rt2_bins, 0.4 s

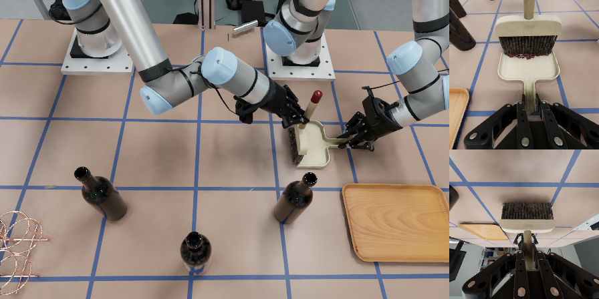R 397 298 149, 1 79 -61, -100 1 -1, 20. L 397 458 20, 0 -55 -83, -100 1 0, 27. Camera 872 47 801, -49 4 -87, 1 100 4

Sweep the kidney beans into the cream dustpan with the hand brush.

0 128 142 128 128 128 128 255 128 128 128 128 128 128 255
